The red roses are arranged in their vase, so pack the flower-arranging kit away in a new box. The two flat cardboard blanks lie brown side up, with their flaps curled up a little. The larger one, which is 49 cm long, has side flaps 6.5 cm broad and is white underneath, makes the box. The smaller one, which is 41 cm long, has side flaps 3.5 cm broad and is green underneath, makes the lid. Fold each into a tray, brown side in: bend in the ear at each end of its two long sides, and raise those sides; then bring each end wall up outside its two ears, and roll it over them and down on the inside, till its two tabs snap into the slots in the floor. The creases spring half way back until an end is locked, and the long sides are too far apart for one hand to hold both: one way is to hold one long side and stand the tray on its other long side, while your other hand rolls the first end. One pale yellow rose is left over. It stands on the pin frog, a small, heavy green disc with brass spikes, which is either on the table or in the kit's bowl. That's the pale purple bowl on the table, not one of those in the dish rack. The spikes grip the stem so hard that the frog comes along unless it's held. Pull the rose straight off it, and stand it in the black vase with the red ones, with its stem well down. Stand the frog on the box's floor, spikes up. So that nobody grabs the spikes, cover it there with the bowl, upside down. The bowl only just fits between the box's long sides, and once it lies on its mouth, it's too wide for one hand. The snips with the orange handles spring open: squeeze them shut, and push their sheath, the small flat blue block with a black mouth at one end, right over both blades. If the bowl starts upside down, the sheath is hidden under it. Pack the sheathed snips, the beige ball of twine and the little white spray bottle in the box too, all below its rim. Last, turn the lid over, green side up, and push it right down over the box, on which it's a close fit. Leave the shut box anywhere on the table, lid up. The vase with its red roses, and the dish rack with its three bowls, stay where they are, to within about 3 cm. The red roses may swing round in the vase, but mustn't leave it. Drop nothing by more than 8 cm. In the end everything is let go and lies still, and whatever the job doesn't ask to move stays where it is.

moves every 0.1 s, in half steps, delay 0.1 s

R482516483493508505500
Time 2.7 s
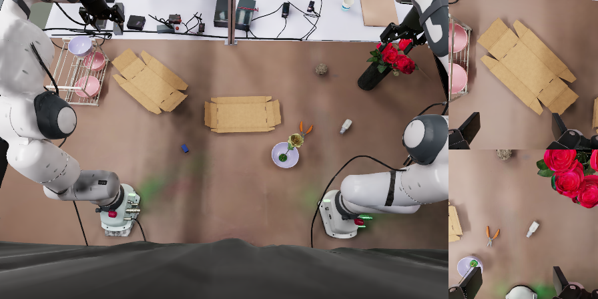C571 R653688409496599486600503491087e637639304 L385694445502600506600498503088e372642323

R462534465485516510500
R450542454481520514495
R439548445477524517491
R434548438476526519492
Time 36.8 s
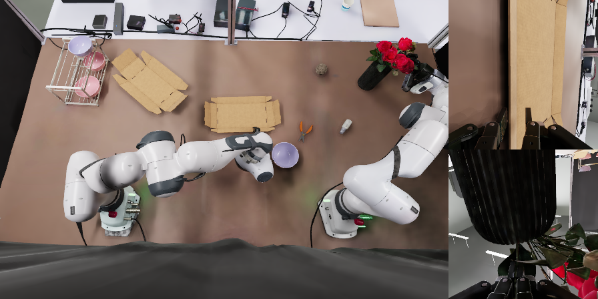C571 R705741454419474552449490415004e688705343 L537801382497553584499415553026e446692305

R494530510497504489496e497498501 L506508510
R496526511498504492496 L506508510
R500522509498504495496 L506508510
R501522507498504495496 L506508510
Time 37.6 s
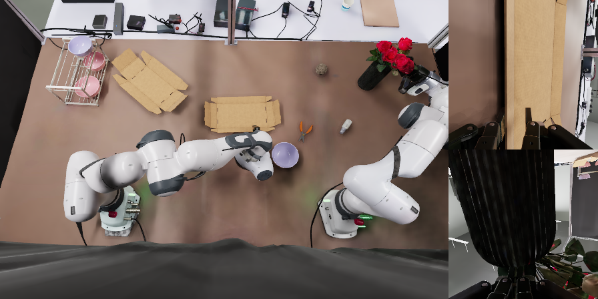C571 R703747455418477552448490415004e688707343 L537801384497553585498415553026e446693306

R504504509 L507508504
R504504509 L505506503
R503504506 L503506502
R502502505 L500506500
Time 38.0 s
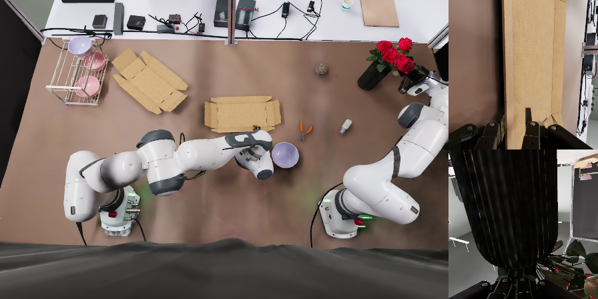C571 R704747455418478553447491415004e688707343 L538801384498554584500416554026e446693306

L499506497
L499506497
L499506497
L499506497
L499506497
L499506497
L499506497
L499506497
R500498500498500499522 L499506497498498499474
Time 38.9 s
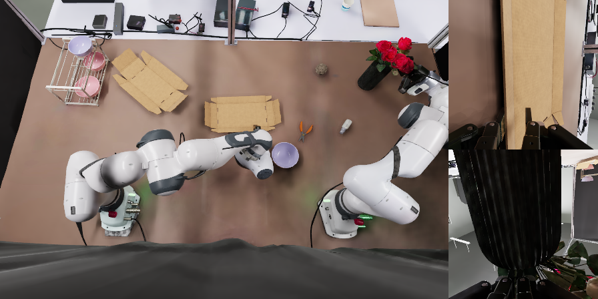C571 R704747456418479554447492416004e688707344 L538801384498554584500416554026e446693307

R500498500498500499522 L499506497498498499474
R500498500498500499521 L499506497498498499475
R501500498497500501509 L499494502501498498492
L499494502
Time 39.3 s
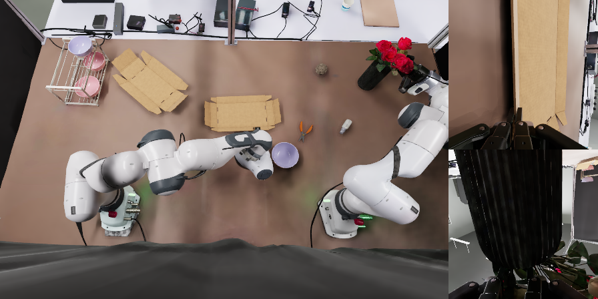C571 R704747456418479554447492416026e687706344 L538803384498555584500416555004e446694307

L499494502
L499494502
L499494502
L499494502
L499494502
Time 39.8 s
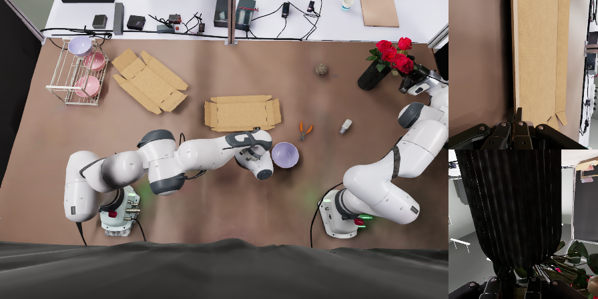C571 R704747456418480554447491416025e687706344 L538803384498555584500416555004e446694307

L500494500
R509504491 L498496499
R523506483 L499498497
R534506476
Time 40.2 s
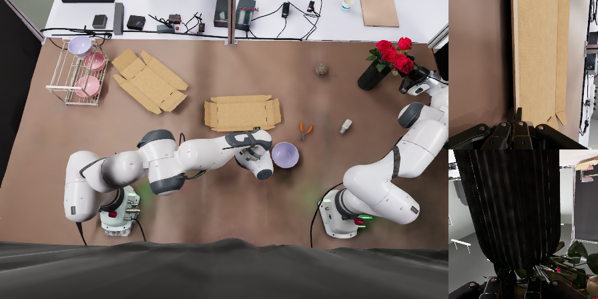C571 R704748456418480554447490416025e688706343 L538803384498555584500416555004e446694307

R542508471
R550508464503498502494
R548510463505498503494
R546512464506496501495
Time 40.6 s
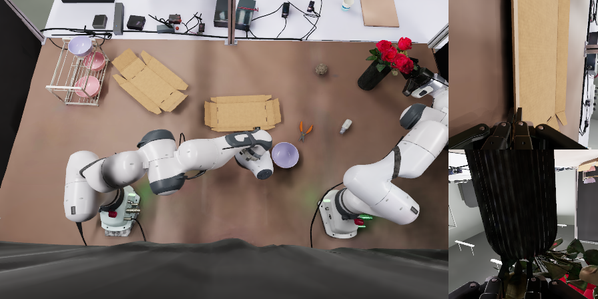C571 R710749453419481556445489417022e689707342 L538803384498555584500416555004e446694307

R538512469506494501500
R530510475506494501500
R523508479504492500500
R520506481504492500500
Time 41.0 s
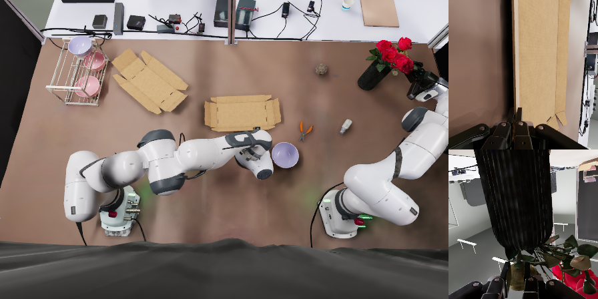C571 R715750449420480557444489418019e692710340 L538803384498555584499416555004e446694307

R520506481504494500500
R520506481506494501500
R521506479506494501500
R514504483506494501500
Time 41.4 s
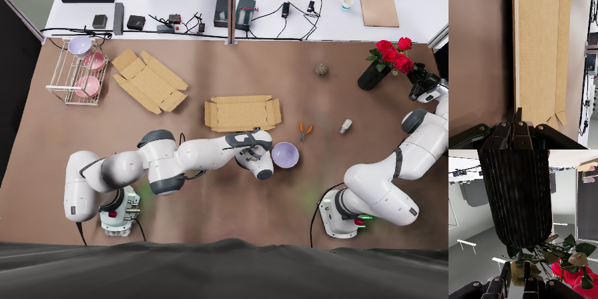C571 R718751448420481557445489418019e693712339 L538803384498555584499416555004e446694307

R511502485506494501500
R507500488506494501500
R503500490506494501500
R503500490506494501500
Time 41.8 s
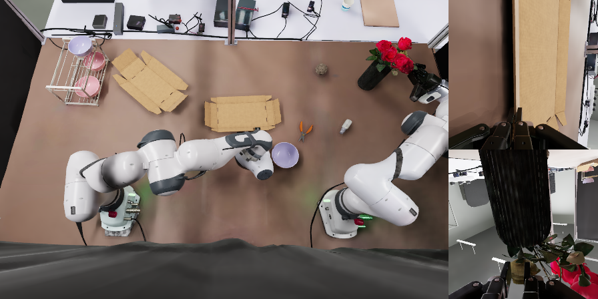C571 R719751447420481556445489417019e694714338 L538803384498555584499416555004e446694307

R504500489506496501500
R505498491507496499500
R506492497505498498500
R503484502505498498500
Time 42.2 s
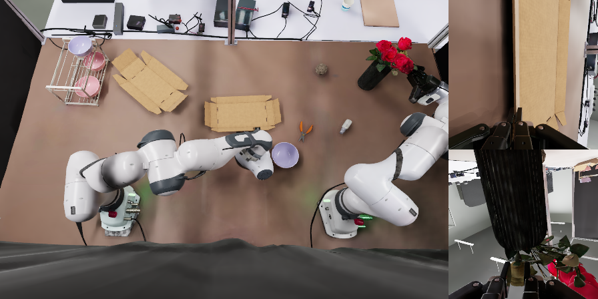C571 R719753445419479555446489416019e695716338 L538803384498555584499416555004e446694307

R501482507
R500484509
R499490506
R501498503
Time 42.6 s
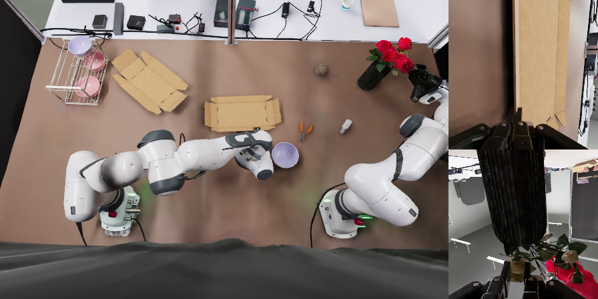C571 R719751445418479553447491415019e695718337 L538803384498555584499416555004e446694307

hold
hold
hold
hold
